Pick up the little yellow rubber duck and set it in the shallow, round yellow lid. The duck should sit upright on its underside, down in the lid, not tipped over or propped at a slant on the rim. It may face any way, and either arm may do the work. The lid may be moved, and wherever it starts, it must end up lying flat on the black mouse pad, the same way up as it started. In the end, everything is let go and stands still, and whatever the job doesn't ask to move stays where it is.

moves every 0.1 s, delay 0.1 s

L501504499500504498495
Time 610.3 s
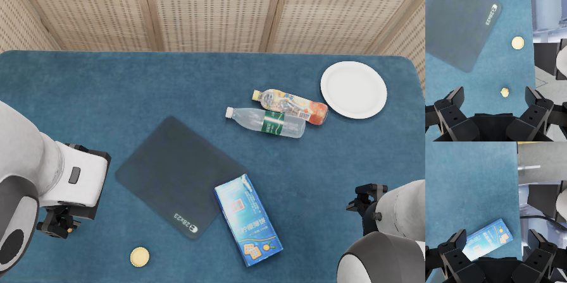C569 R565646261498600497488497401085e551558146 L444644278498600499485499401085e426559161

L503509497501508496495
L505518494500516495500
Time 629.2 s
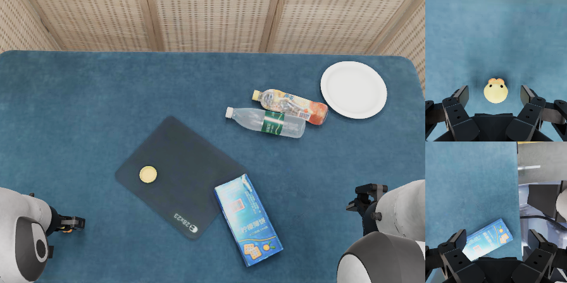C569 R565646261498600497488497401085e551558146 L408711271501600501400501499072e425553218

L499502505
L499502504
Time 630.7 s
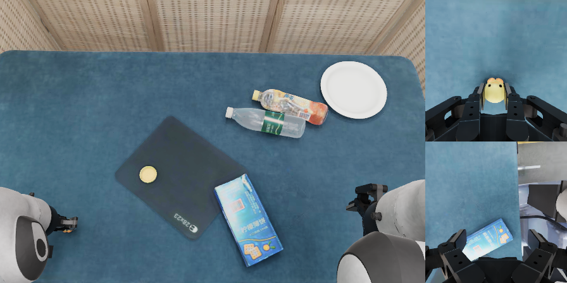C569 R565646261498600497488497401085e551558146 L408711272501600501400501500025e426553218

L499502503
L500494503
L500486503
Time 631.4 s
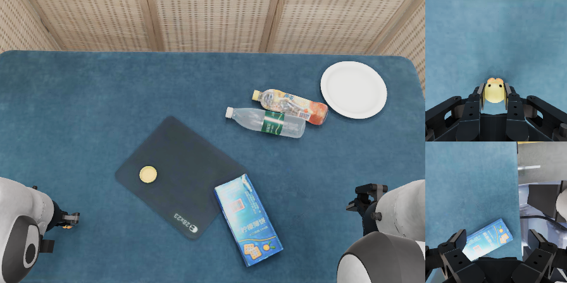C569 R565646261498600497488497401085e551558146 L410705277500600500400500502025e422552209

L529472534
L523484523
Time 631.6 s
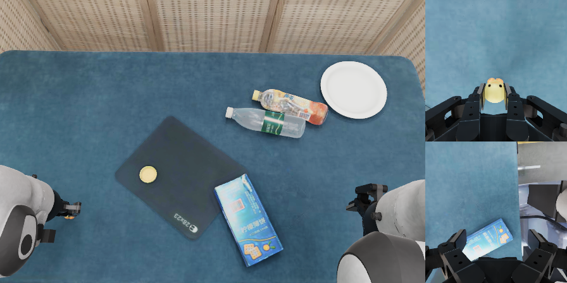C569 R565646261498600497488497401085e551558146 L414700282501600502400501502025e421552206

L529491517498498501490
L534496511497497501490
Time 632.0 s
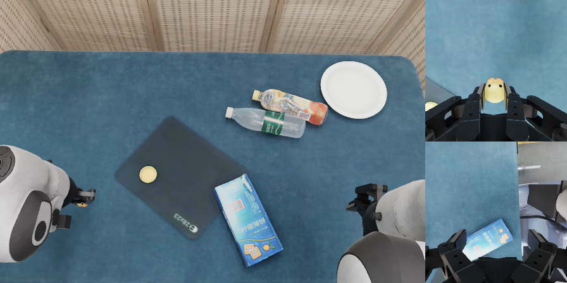C569 R565646261498600497488497401085e551558146 L424697287502600503400502502025e423551206

L543500519497498502490
L541501523497498502490
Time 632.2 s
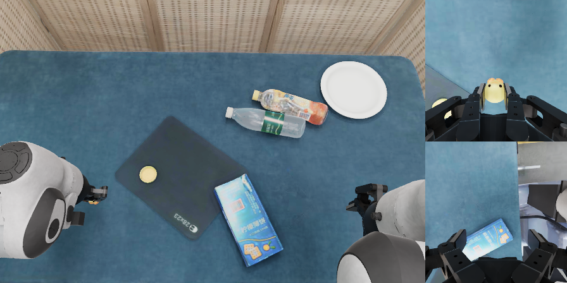C569 R565646261498600497488497401085e551558146 L432696289502600503400502502025e425551208

L527502518497497503490
L526504520496497503490
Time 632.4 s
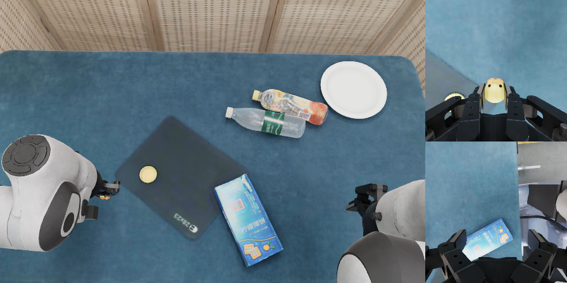C569 R565646261498600497488497401085e551558146 L436696291502600503400502502025e426552210

L528505522496497503490
L534504526497497502490
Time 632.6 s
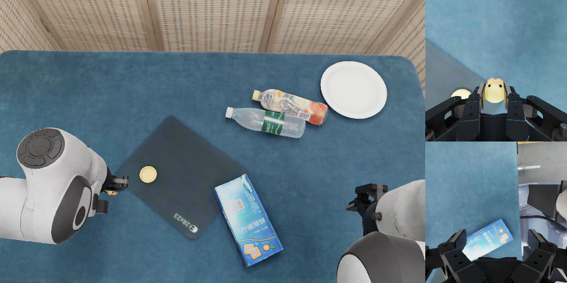C569 R565646261498600497488497401085e551558146 L441696295502600503400502502025e430552213

L527504521497498502490
L527508521497498503490
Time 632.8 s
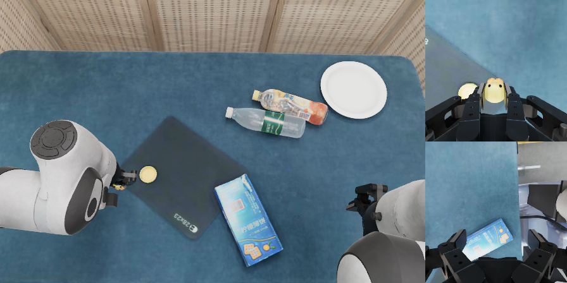C569 R565646261498600497488497401085e551558146 L445696298502600503400502502025e432552215

L525510520496498503490
L525510519497497502490
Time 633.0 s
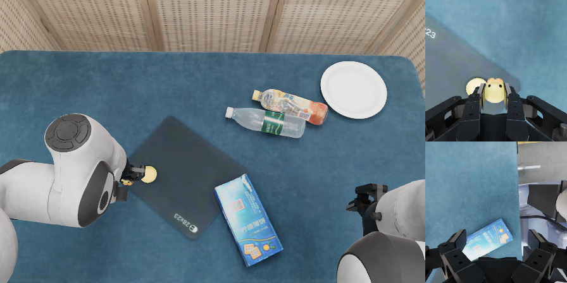C569 R565646261498600497488497401085e551558146 L449697300502600503400502502025e435553218

L520509516497497502490
L516512512497497502490
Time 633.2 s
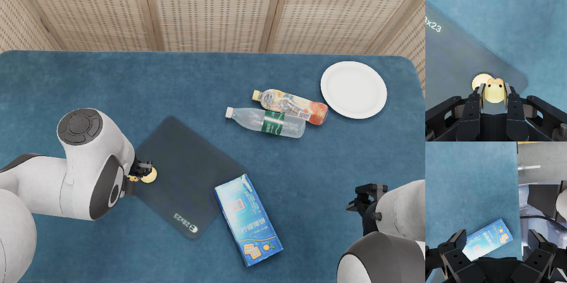C569 R565646261498600497488497401085e551558146 L454698304502600503400502502025e438554221

L512514510497497502490
L510515508497498502490
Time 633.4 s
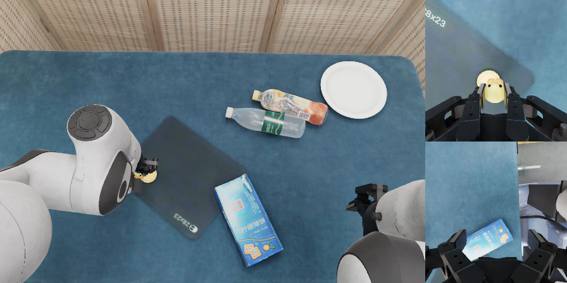C569 R565646261498600497488497401085e551558146 L456699305502600502400502502025e440555224

L509514507497498502490
L508513507498498502490
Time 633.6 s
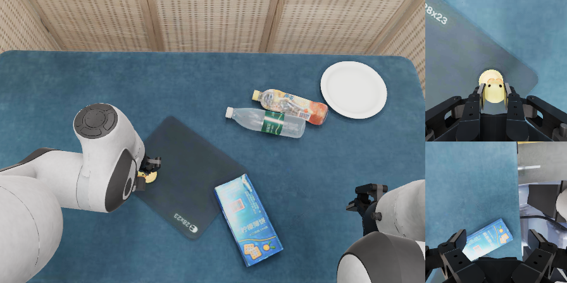C569 R565646261498600497488497401085e551558146 L457701306501600501400501501025e442556225

L506513505
L504513504
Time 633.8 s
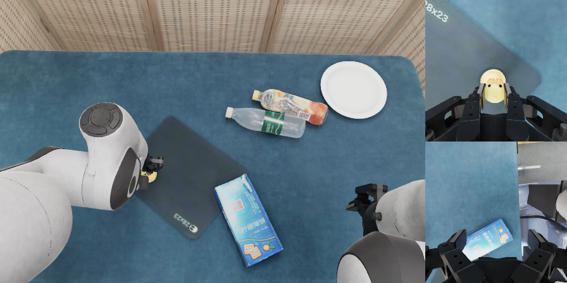C569 R565646261498600497488497401085e551558146 L458702306501600501400501501025e444557227

L503513503
L502512503
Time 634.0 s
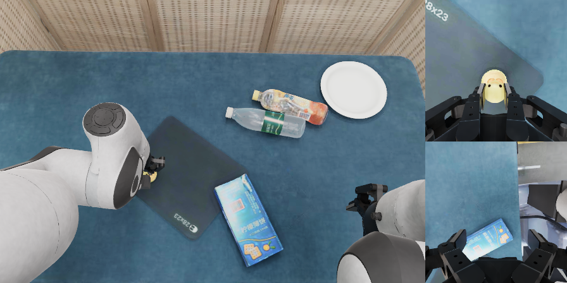C569 R565646261498600497488497401085e551558146 L458703306501600500400501500025e444557228

L501509504
L501507504
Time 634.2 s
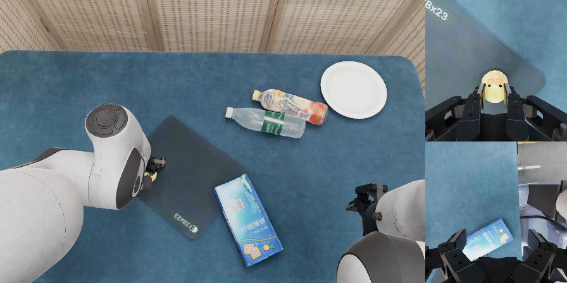C569 R565646261498600497488497401085e551558146 L458704306500600500400500500025e445558229

L501505504
L501504503
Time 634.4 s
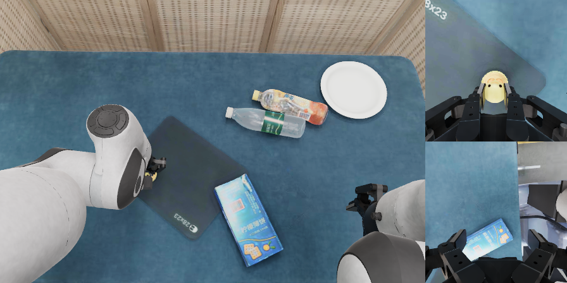C569 R565646261498600497488497401085e551558146 L458705306500600500400500500025e446558229

L500503503
L500503503
L500503503
L500503503
L500503503
L500503502
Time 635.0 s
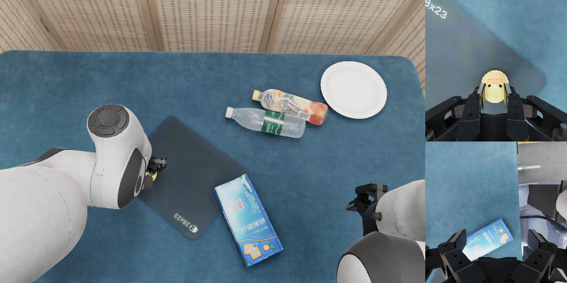C569 R565646261498600497488497401085e551558146 L459705307500600500400500500025e446558230

L500503502
L499502501
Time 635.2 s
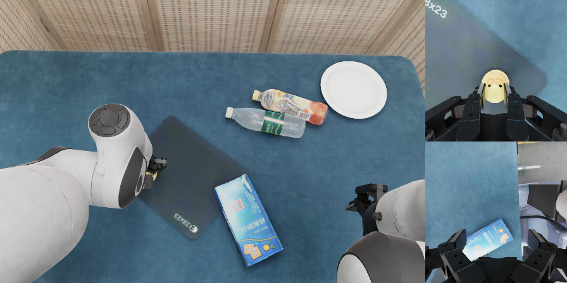C569 R565646261498600497488497401085e551558146 L459706307500600500400500500025e446559230

hold
hold
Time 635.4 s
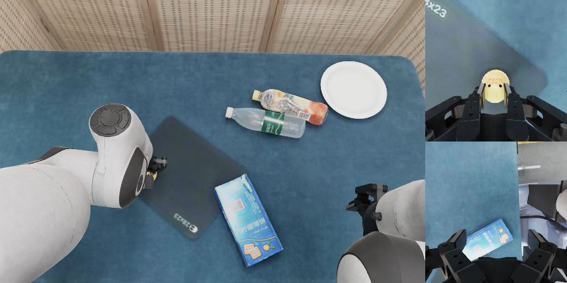C569 R565646261498600497488497401085e551558146 L459706307500600500400500500025e446559230

hold
hold
L499502499
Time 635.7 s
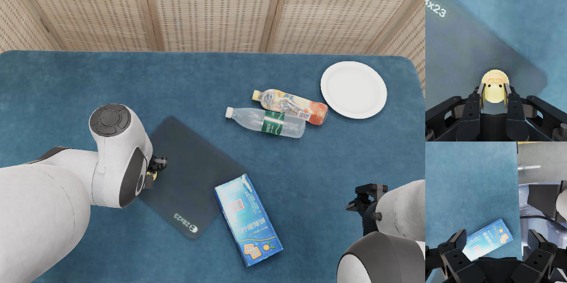C569 R565646261498600497488497401085e551558146 L459706307500600500400500500025e446559230

L499504498
L500506498
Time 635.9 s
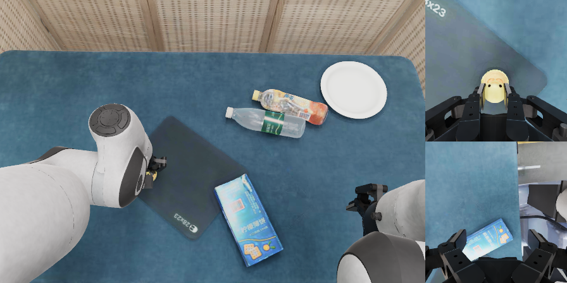C569 R565646261498600497488497401085e551558146 L459706307500600500400500500025e446559231

L500507498
L500508498
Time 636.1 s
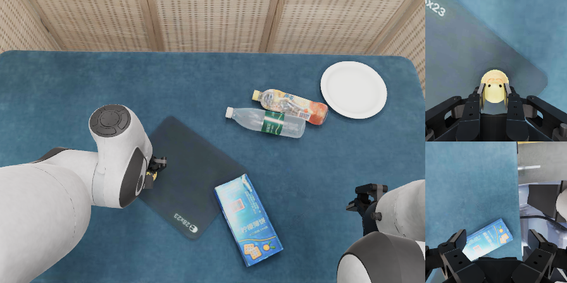C569 R565646261498600497488497401085e551558146 L459707307500600500400500499025e447559231

L499508498
L499508498
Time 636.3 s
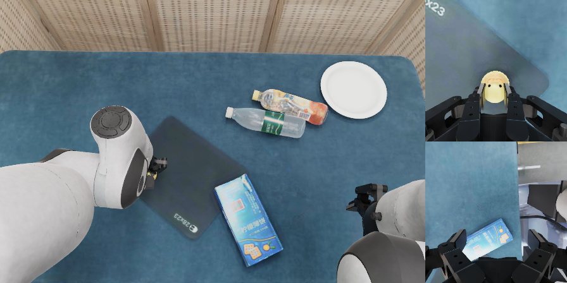C569 R565646261498600497488497401085e551558146 L459708307500600500400500499025e447560232

L499508499
L499506499
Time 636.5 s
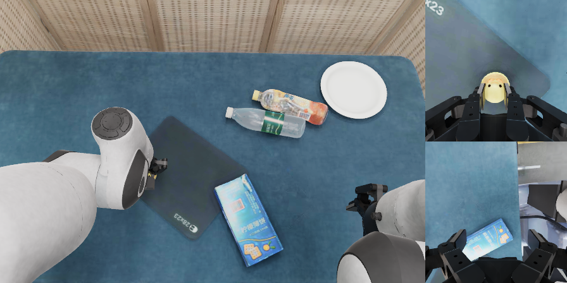C569 R565646261498600497488497401085e551558146 L459709307500600500400500498025e448560232

L499503500
hold
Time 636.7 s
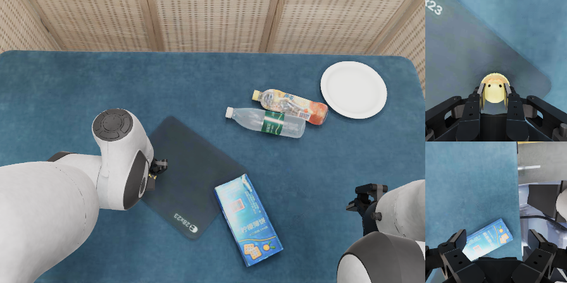C569 R565646261498600497488497401085e551558146 L459710307500600500400500498025e448560233

hold
hold
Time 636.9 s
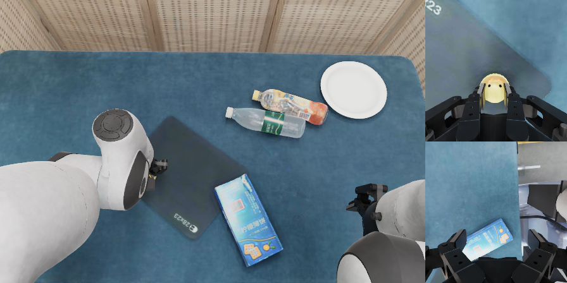C569 R565646261498600497488497401085e551558146 L458710307499600500400499498025e448561233

hold
hold
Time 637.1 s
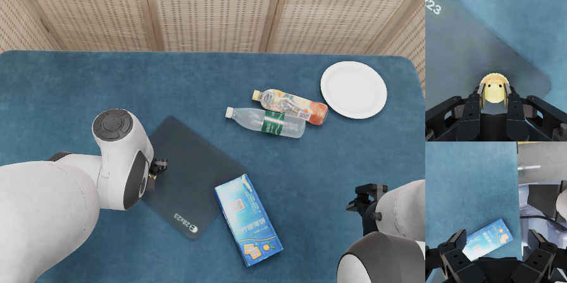C569 R565646261498600497488497401085e551558146 L458710307500600500400500499025e448561233

hold
hold
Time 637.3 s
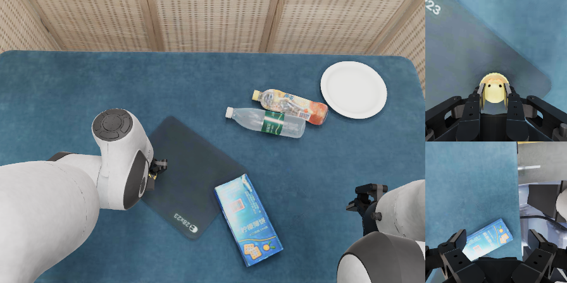C569 R565646261498600497488497401085e551558146 L458710307500600500400500499025e448561233

L500501499
hold
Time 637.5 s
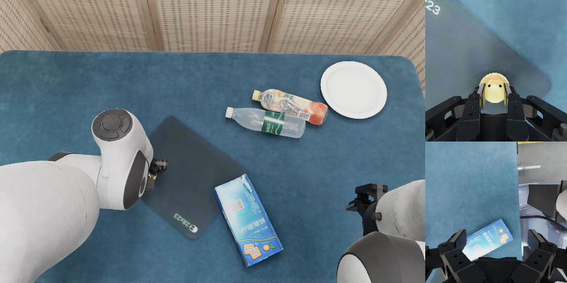C569 R565646261498600497488497401085e551558146 L458710307500600500400500499025e448561233

L500501499500500499535
L500501499500500500535
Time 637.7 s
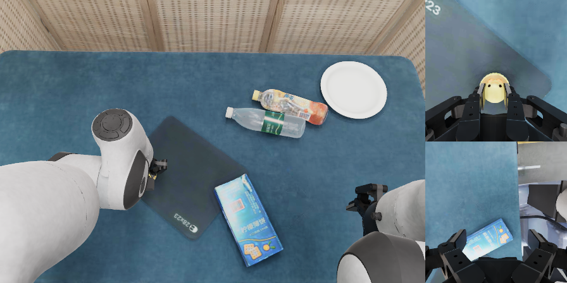C569 R565646261498600497488497401085e551558146 L458710307500600500400500499025e448561233

L500501499500500500535
L500501499500500500527
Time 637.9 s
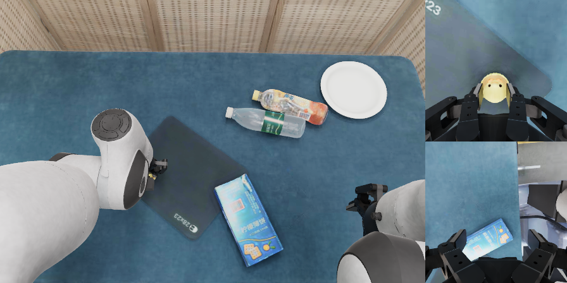C569 R565646261498600497488497401085e551558146 L459710307500600500400500499042e448561233

L500501499500500500518
L500501499500500500510
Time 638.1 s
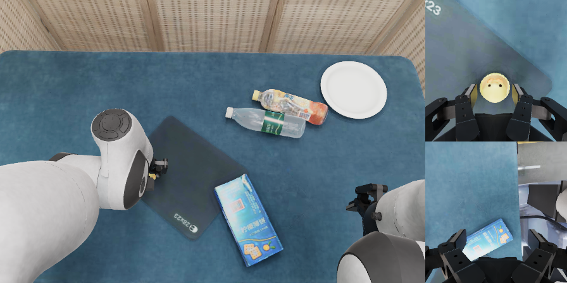C569 R565646261498600497488497401085e551558146 L459710307500600500400500500054e448561233

hold
hold
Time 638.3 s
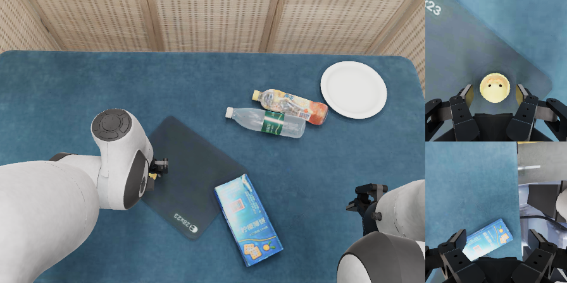C569 R565646261498600497488497401085e551558146 L459710307500600500400500500060e448561233

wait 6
L500492500
L500484500
L500467500
L499450499
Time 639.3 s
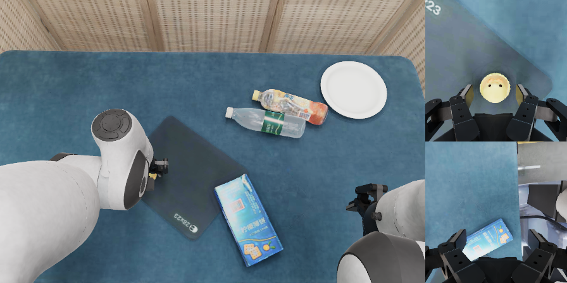C569 R565646261498600497488497401085e551558146 L459710307500600500400500500060e448560233

L499436497
L500428495
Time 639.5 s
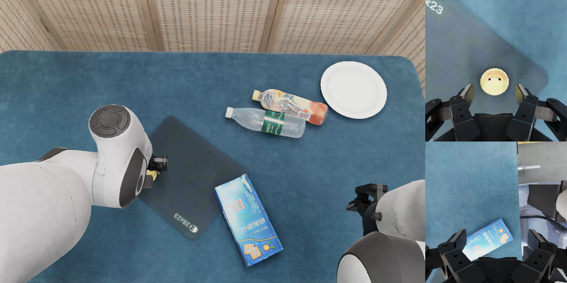C569 R565646261498600497488497401085e551558146 L458705308500600501400500501060e445558230

L501437493
L500449491
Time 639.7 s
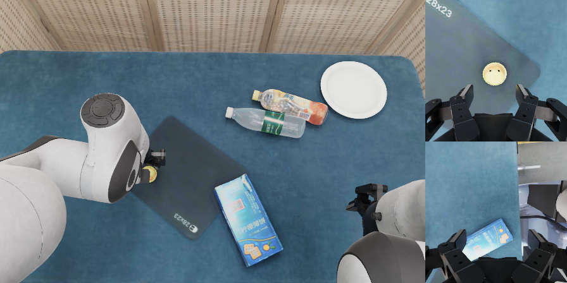C569 R565646261498600497488497401085e551558146 L459696309501600501400500501060e441555224

L499468490
L498483490498498502500
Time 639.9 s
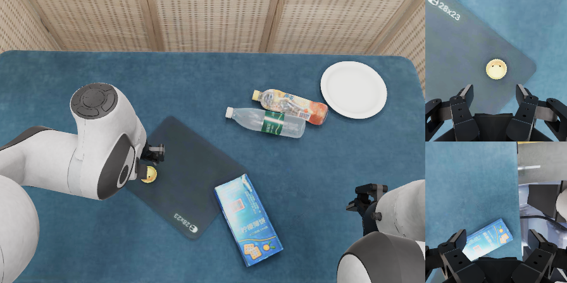C569 R565646261498600497488497401085e551558146 L459687309502600502400502501060e437553218

L497492490497498502500
L497497491497498502500
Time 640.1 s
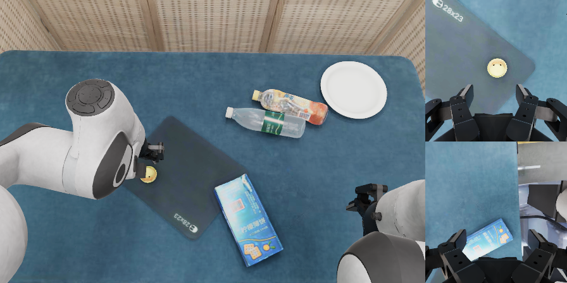C569 R565646261498600497488497401085e551558146 L459686309502600502400502501060e436553217

L497497491498499502500
L497496492498499502500
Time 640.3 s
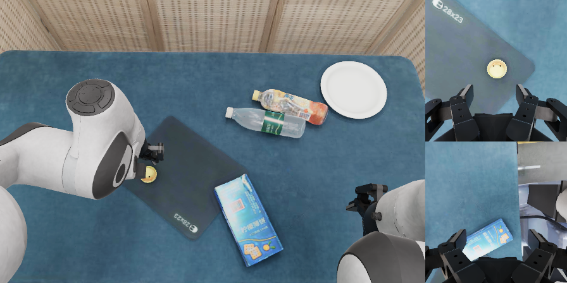C569 R565646261498600497488497401085e551558146 L459686309502600502400502501060e436553217

L497496492498499502500
L497496492498499502500
L497496492498499502500
L497496492498499502500
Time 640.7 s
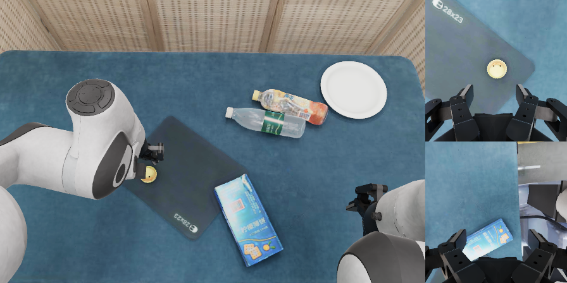C569 R565646261498600497488497401085e551558146 L459686308502600501400502501060e436553217

L498496494
L499496496
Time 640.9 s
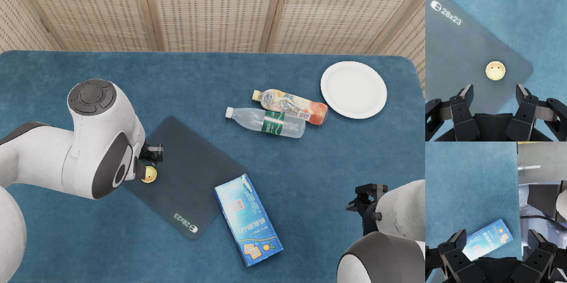C569 R565646261498600497488497401085e551558146 L459686308500600500400500501060e435553217

L500496497
L500497498
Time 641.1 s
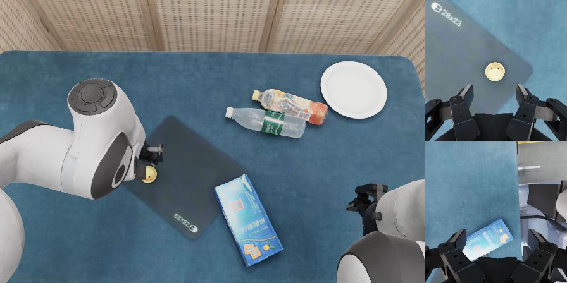C569 R565646261498600497488497401085e551558146 L458686307500600500400500501060e435553216

L500498498
L500499498
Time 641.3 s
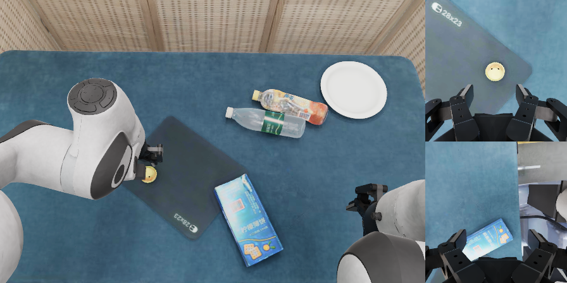C569 R565646261498600497488497401085e551558146 L459686307500600500400500500060e435553216

L500499498
L500499498
L500499498
L500499498
L500499498
hold
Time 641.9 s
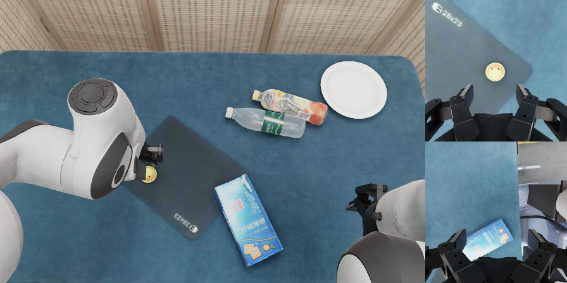C569 R565646261498600497488497401085e551558146 L459686307500600500400500500060e435553216

hold
hold
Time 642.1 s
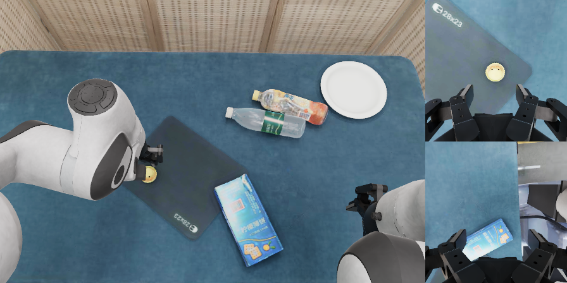C569 R565646261498600497488497401085e551558146 L459685307500600500400500500060e435553216

hold
hold
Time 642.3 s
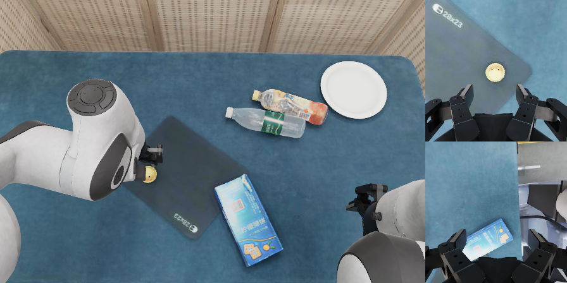C569 R565646261498600497488497401085e551558146 L459685306500600500400500500060e434552215

hold
hold
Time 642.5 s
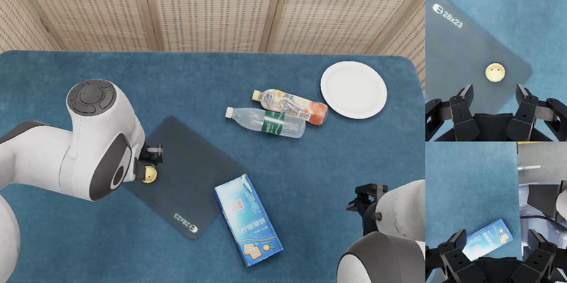C569 R565646261498600497488497401085e551558146 L459685306500600500400500500060e434552215

hold
hold
